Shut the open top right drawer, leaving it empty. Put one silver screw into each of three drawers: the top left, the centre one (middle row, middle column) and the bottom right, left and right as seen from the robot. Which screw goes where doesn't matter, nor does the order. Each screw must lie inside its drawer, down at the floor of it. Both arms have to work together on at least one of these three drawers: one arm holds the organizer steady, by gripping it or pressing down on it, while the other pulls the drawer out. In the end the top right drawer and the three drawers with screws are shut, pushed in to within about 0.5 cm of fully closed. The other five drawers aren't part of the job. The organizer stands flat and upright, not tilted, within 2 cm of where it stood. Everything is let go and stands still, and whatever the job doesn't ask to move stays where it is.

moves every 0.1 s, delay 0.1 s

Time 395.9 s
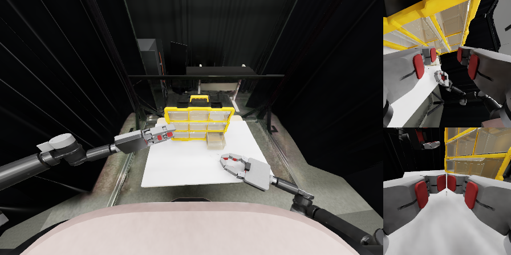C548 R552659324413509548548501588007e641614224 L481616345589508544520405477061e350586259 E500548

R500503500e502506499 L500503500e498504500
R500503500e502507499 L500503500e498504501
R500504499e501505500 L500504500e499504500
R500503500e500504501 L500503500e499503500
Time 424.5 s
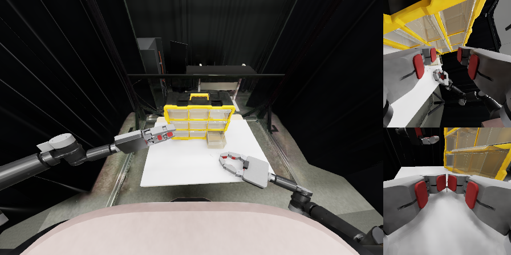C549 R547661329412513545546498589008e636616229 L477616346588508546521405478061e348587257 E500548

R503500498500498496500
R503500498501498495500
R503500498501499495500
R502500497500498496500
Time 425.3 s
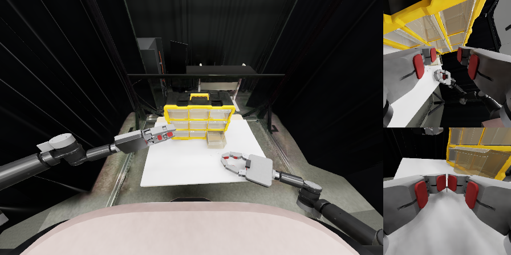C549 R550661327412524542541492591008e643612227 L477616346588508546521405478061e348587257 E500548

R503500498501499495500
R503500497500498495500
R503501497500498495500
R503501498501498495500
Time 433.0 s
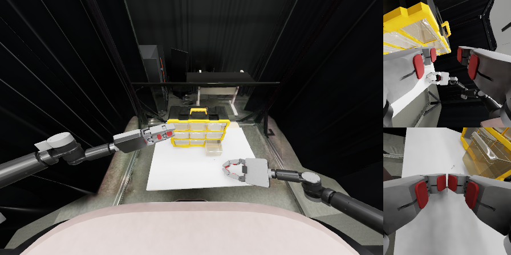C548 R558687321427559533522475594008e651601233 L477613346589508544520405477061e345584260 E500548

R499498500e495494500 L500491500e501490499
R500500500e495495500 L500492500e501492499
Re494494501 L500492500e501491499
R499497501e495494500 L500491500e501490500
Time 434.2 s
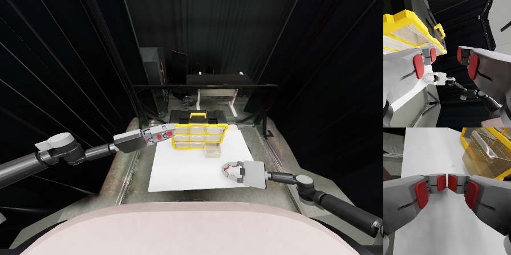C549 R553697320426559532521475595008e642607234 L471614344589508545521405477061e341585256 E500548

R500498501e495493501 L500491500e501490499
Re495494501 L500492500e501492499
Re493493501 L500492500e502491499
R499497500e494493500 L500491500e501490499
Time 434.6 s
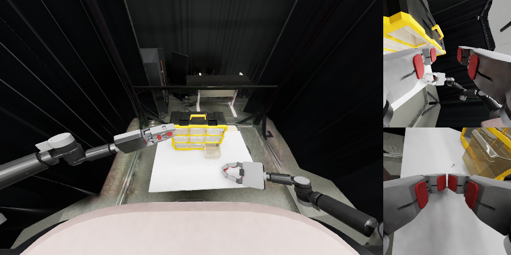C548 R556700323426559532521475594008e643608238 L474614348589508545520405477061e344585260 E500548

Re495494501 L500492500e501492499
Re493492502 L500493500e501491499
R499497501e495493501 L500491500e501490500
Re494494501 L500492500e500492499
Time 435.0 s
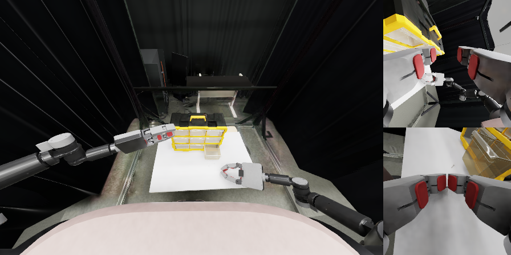C549 R558707318426559532522475594008e642613233 L476618343589508545520405477061e346589255 E500548

Re493492502 L500492500e501491499
R500498500e495492502 L500491500e501490499
Re495494502 L500492500e501492499
R500498501e496494501 L500493500e500492499
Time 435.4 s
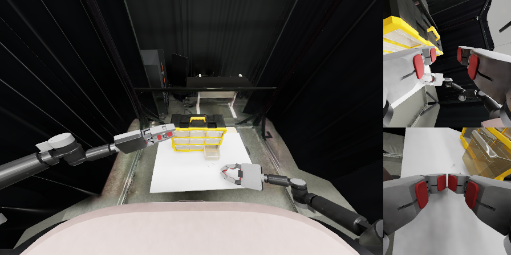C549 R555708323426559532521475595008e638613239 L473616348589508545520405478061e343586259 E500548

Re497496500 L500496500e501496500
Re497496500 Le501498499
Re498496500 Le501498499
Re498496500 Le501498499
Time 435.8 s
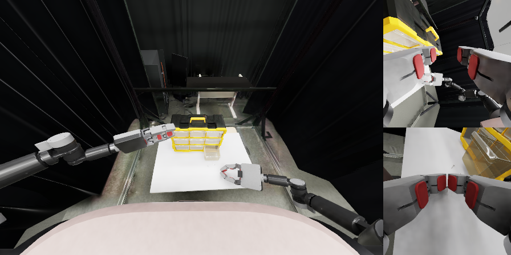C549 R555708323426559532521475595008e638613239 L473615348589508545520405478061e343586260 E500548

Re498496500 Le501498499
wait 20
R499499500500501499500
hold
R499499499500501500500
R499499500499503501500
R498499500499503501500
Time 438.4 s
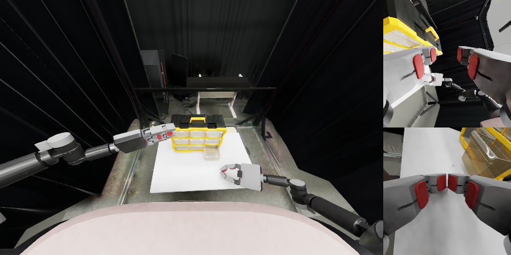C549 R555708324427560533523475594008e638613238 L473615348589508545520405477061e343586260 E500548

R497500500499504501500
R497500500499505501500
R497499500499505501500
R496499500499505501500
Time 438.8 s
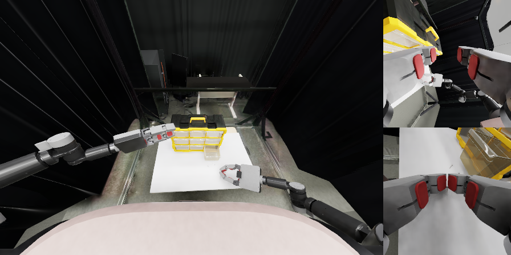C549 R554708324429559537529476593008e637614234 L473615348589508545520405477061e343586260 E500548

R496499499499506501500
R496500499499506501500
R496500500499506501500
R496499500499507501500
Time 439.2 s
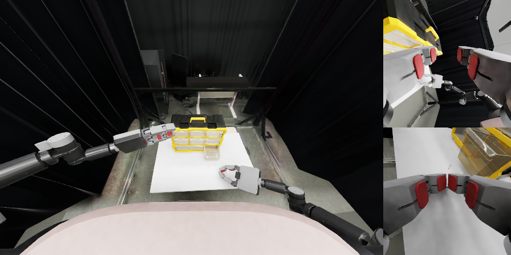C549 R552708324431559543537478590008e635615229 L473615348589508545520405477061e343586260 E500548

R496499499499507502500
R496499500498506502500
R496499501498506502500
R495499500499507501500
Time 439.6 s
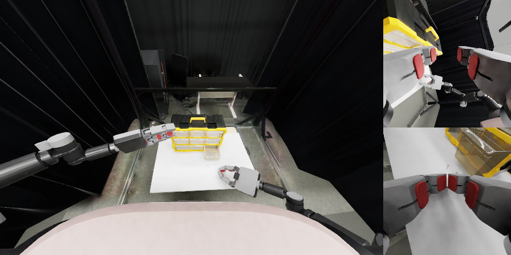C549 R551708324435558548547481586008e632616224 L473615348589508545520405477061e343586260 E500548

R495500500498507502500
R495500500498507502500
R496499500498507502500
R495499499498507502500
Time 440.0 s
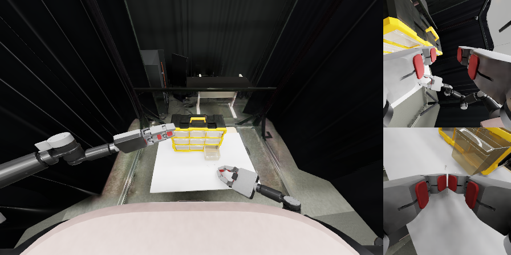C549 R550709325439558553556484581008e628617220 L473615348589508545520405477061e343586260 E500548

R495500501498508502500
R495499500498508502500
R495499500498507502500
R495499500498507503500
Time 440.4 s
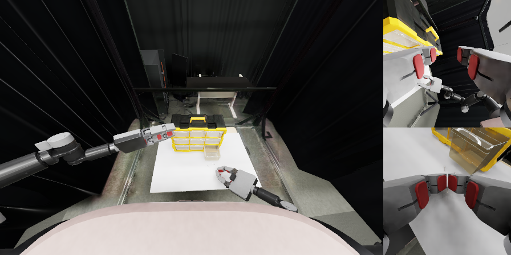C549 R548709325444559558565488575008e624618215 L473615348589508545520405477061e343586260 E500548

R495499501497508503500
R495500501497508502500
R495499501498507502500
R495499501497508503500
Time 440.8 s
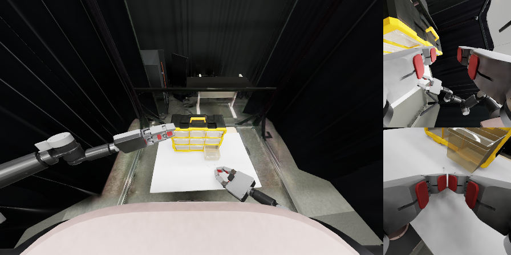C549 R546709325449559562573493568008e619619212 L473615348589508545520405477061e343586260 E500548

R495500501497508503500
R495499500497507502500
R497499500498504502500
R497499500499503502500
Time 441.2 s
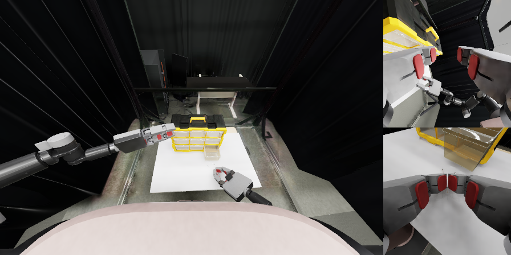C549 R544709326453560565580498560008e614620209 L473615348589508545520405477061e343586260 E500548

R498500501498505501500
R497499501498505501500
R496499501498504502500
R497499501497505502500
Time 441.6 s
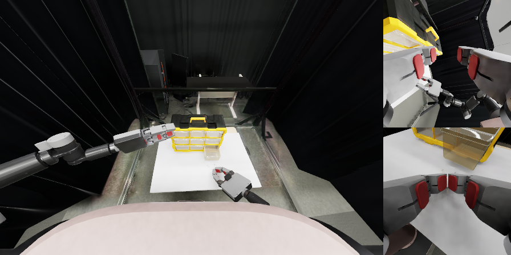C549 R543709326456561566584501555008e611620208 L473615348589508545520405477061e343586260 E500548

R498499501498504502500
R497498500498504502500e490500497
R498499501498505501500
R496499500498504502500
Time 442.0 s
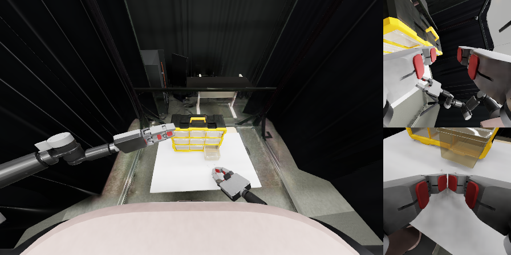C549 R542709326459562567587505548008e609621208 L473615348589508545520405477061e343586260 E500548

R497499501498504502500e499501502
R498499501497504502500
R498499500
R498498500499502501500e493500498
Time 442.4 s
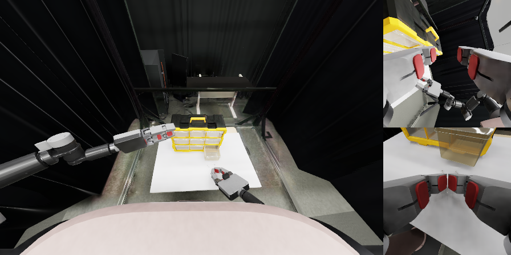C549 R541709326461564567590509543008e608621208 L473615348589508545520405477061e343586260 E500548

R499499501498503501500e491500498
R499499501498503501500
R498499501
hold
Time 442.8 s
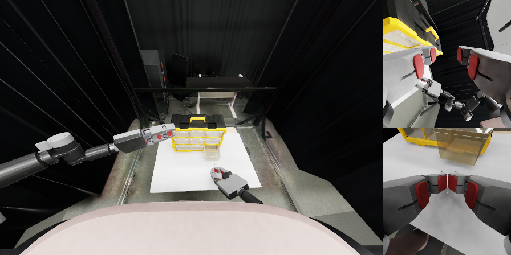C549 R541709326463565567591511540008e606621208 L473615348589508545520405477061e343586260 E500548

R499499500499501501500
hold
hold
hold
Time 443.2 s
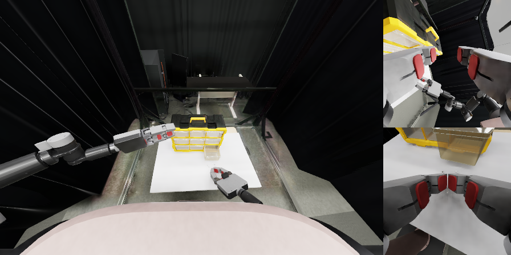C549 R540709326463565567591512539008e605622208 L473615348589508545520405477061e343586260 E500548

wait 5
R500500500499501499500
R499500500
R498498500499501500500
R499499500498501500500
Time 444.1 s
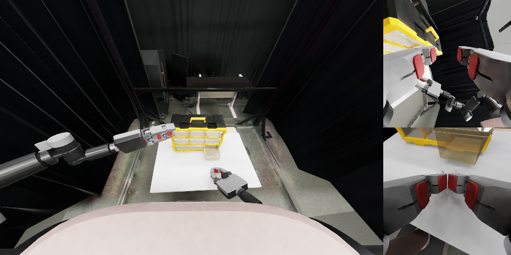C549 R540709326465566566592512537008e605622209 L473615348589508545520405477061e343586260 E500548

R498499500498502500500
R498499500498502500500
R498499499498502500500
R498499500498502500500
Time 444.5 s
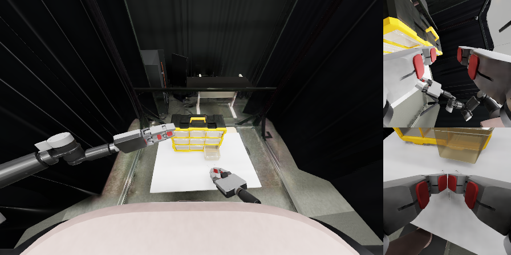C549 R540709326467568565593513534008e604623210 L473615348589508545520405477061e343586260 E500548

R497499500497502500500
R498498501497502500500
R498498501498502500500
R498499501498502500500
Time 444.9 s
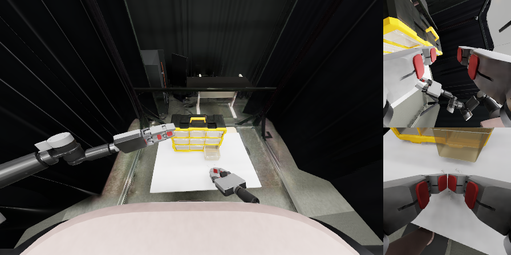C549 R539709326469571563594514531008e603623212 L473615348589508545520405477061e343586260 E500548

R498499501497502500500
R498499501497502500500
R498498501497502500500
R498499501497502500500
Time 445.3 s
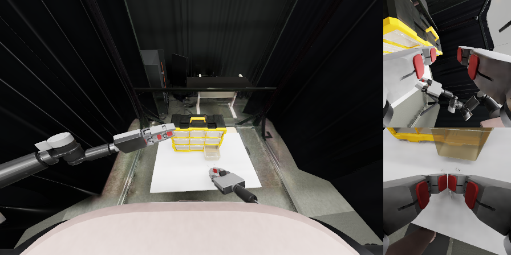C549 R539709326471574561595514527008e601624214 L473615348589508545520405477061e343586260 E500548

R498499502497502500500
R499499502497502500500
R498498502497503500500
R498498502497503500500
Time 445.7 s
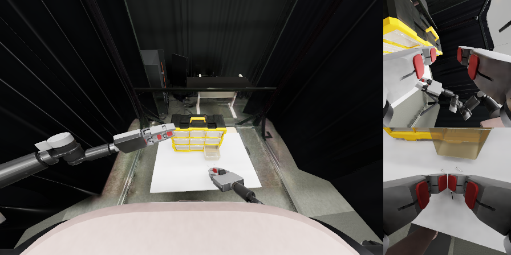C549 R539709327474577558596515523008e598625217 L473615348589508545520405477061e343586260 E500548

R498498502497502500500
R499499502496502500500
R499499502496503500500
R499498503497503500500
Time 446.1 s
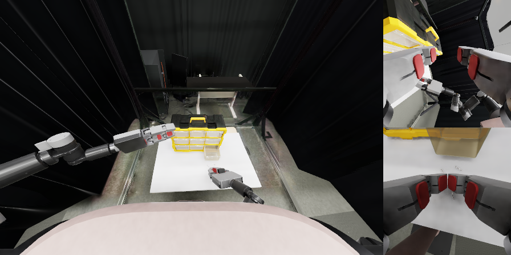C549 R538709327476580555597516519008e595626220 L473615348589508545520405477061e343586260 E500548

R499499503497502500500
R500499503496502500500
R500499503496502501500
R499498503497502501500
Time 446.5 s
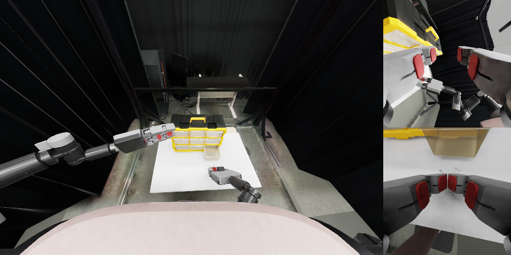C549 R538709328478583551597517514008e591626224 L473615348589508545520405477061e343586260 E500548

R500499503497503500500
R499499503496503500500
R499499502
R499499503498501500500
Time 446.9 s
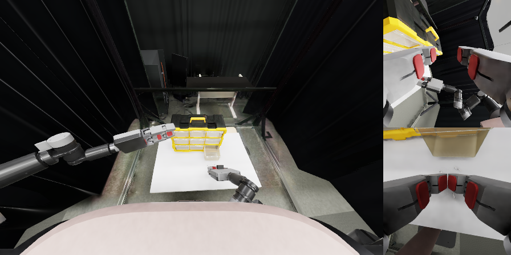C549 R538709329479585548598518510008e588626228 L473615348589508545520405477061e343586260 E500548

R500500502497502500500
R500499502
R500499502498501500500
R500499502497501500500
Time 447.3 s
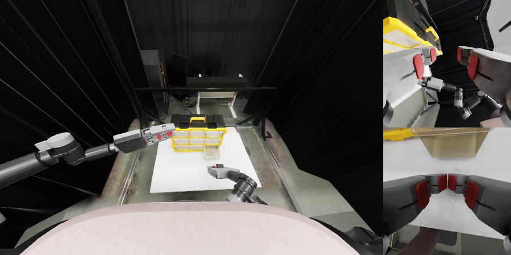C549 R538709330480587546598518507008e586626231 L473615348589508545520405477061e343586260 E500548

R500498503e502500512
R500499503498502500500e503500512
R501500502497502500500
R500499503497501500500
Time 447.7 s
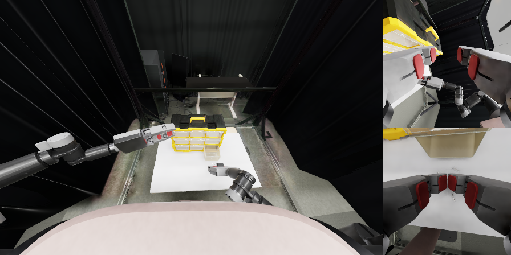C549 R538709330481589542598518505008e586626236 L473615348589508545520405477061e343586260 E500548

R500499503498501500500
R499499502
R500499501499501500500
Re505500508
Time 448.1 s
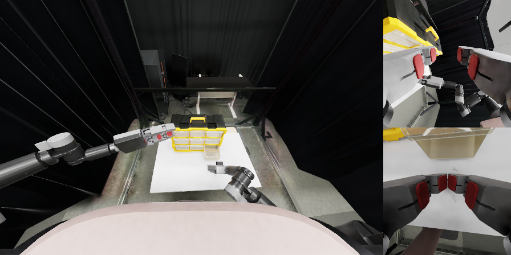C549 R538709331482590540598519503008e585626239 L473615348589508545520405477061e343586260 E500548

Re506500508
hold
hold
hold
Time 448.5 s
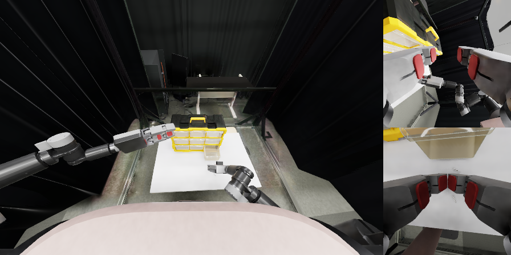C549 R538709331482590540598519502008e586626240 L473615348589508545520405477061e343586260 E500548

hold
R498499500500500501500
R496499499500500502500
R492497497502501504500
R489496495504501505500
R493498495502500503500
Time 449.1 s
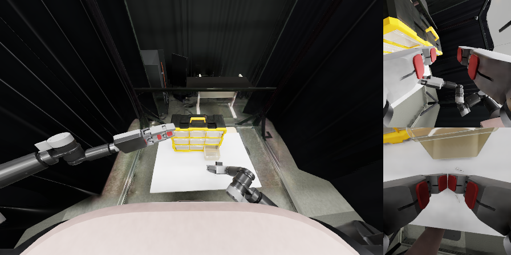C549 R536709331479588542597523502008e587626238 L473615348589508545520405477061e343586260 E500548

R493497496502500504506
R490493497504500505506
R490494494505500505500
R493496496503501504500
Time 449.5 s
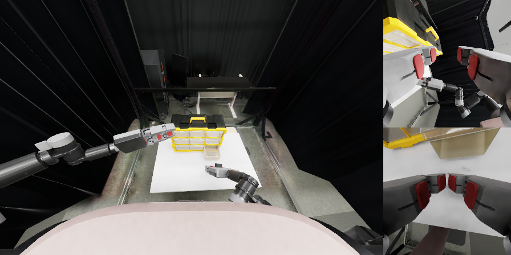C549 R532707329473584546596529503014e589627231 L473615348589508545520405477061e343586260 E500548

R495495496503501504500
R493489499505500505500
R493490497505500505500
R495494498503500503500
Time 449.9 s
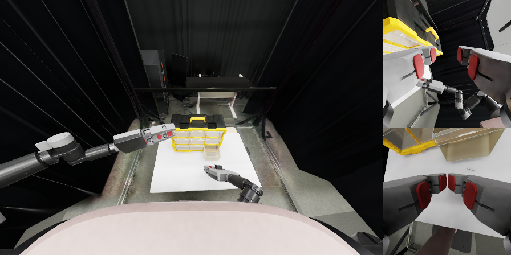C549 R528703328467579552593536505013e592626224 L473615348589508545520405477061e343586260 E500548

R497493499504500502500
R496488501506500504500
R496488500505500504500
R497491500504500503500
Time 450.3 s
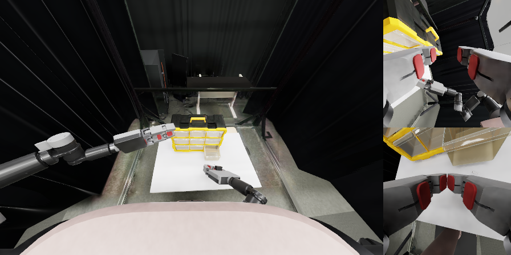C549 R526699328463573557591540507013e594626219 L473615348589508545520405477061e343586260 E500548

R498490501504499502505
R499488501505499502505
R498486502506499503500
R499489501505499502500
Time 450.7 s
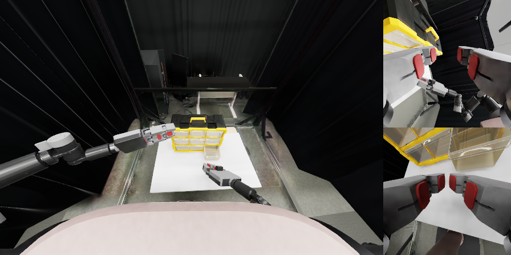C549 R525694329459567562589544511018e596624214 L473615348589508545520405477061e343586260 E500548

R500489502505499502500
R499488503506499502500
R500488502506498501500
R500489501506499501500
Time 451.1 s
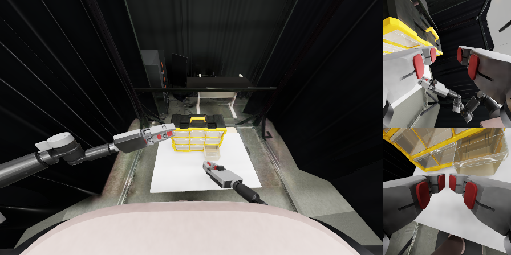C549 R524689331456560567588545517018e599623210 L473615348589508545520405477061e343586260 E500548

R500489501506498501500
R499488502506498501500
R500486503507497501500
R500489502505498501500
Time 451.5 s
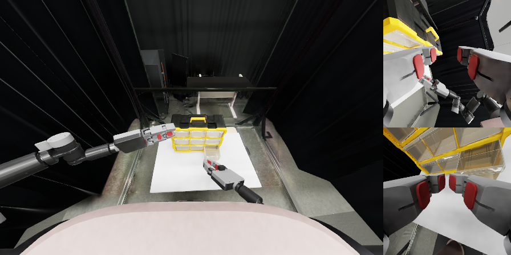C549 R524682332452551571586546525018e600621206 L473615348589508545520405477061e343586260 E500549

R500490501505498500506
R499487502507497500500
R500487502508496499500
R500492501505497499500
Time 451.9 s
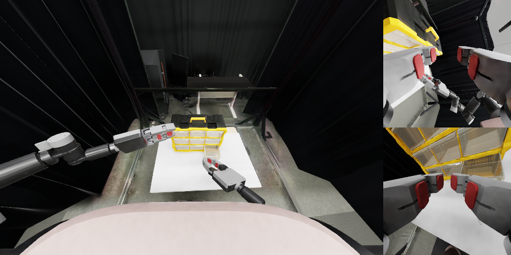C549 R523678333449545574584544531023e601620204 L473615348589508545520405477061e343586260 E500548

R500492500505497500500
R499487500507496500500
R500489500507496499500
R500488500509495498500
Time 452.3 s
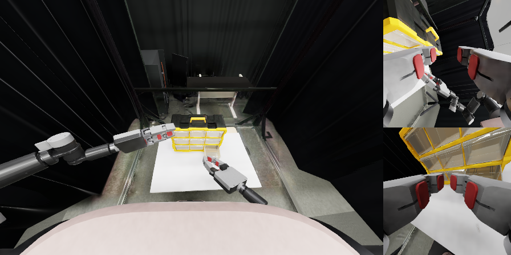C549 R523673334446538575583540539023e602619202 L473615348589508545520405477061e343586260 E500548

R500487499510494498500
R501491499507496499500
R502491498508495498506
R502488498510493497500
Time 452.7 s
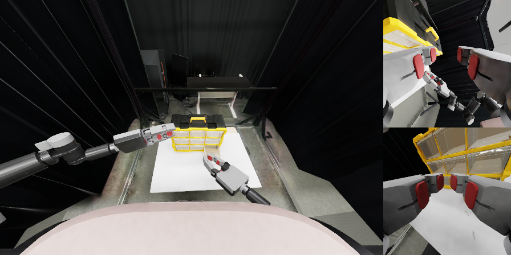C549 R523668333440528575579531552027e604619202 L473615348589508545520405477061e343586260 E500548

R505491497511492497500
R506491498511492497500
R510492499510493497500
R512492499511494497500
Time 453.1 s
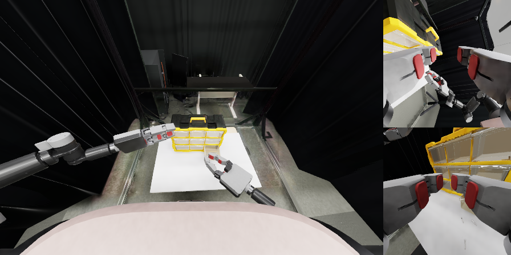C549 R525664332433520571574520564027e608619204 L473615348589508545520405477061e343586260 E500548

R508496499507496498500
R506498500503498499500
R506496501503498499500
R507496501504498498500
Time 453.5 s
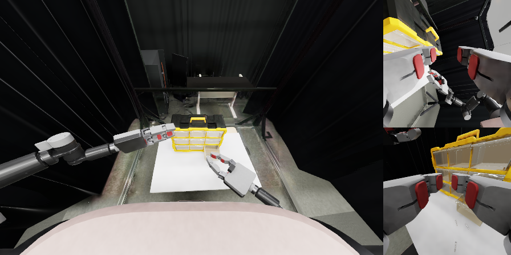C549 R528662332429515569571513569028e611619206 L473615348589508545520405477061e343586260 E500548

R506497500504498498500
R505498500503499499500
R505498500502499500500
R503498500
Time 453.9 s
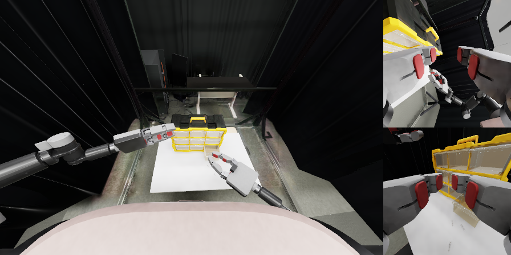C549 R531661332428513568569508572027e613619208 L473615348589508545520405477061e343586260 E500548

R503498501502499499500
R503498501
R503498501e496500500
R503498500501500500500e495500500
